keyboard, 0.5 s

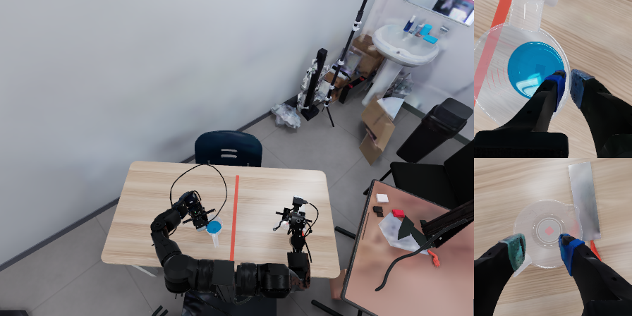R 280 1202 444, 12 86 49, 97 0 -25, 29. L -150 1253 388, 28 87 -40, -92 13 -36, 5. Camera 1354, 1 84 54, 100 -1 0

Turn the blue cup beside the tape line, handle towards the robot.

L> d60 f1 w2 e7 x5
